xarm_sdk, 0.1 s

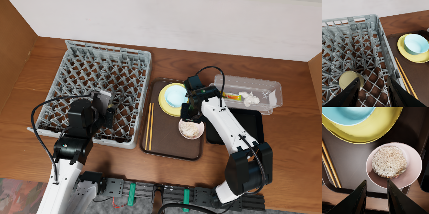R 306 -98 121, 0 12 -99, -3 -99 -12, 28. L 293 210 231, 78 -19 -59, -24 -97 -1, 38. Camera 41 7 899, 37 2 -93, 10 -100 2
right.set_servo_cartesian([306.2, -98.1, 121.2, -173.1, 0.5, -1.5])
right.set_gripper_position(257)
left.set_servo_cartesian([293.2, 209.6, 231.5, -179.4, -53.9, -14.6])
left.set_gripper_position(349)

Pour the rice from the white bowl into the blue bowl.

right.set_servo_cartesian([285.5, -108.6, 132.9, -168.7, 4.1, -13.8])
right.set_gripper_position(264)
left.set_servo_cartesian([293.1, 209.6, 231.4, -179.5, -53.8, -14.6])
left.set_gripper_position(339)
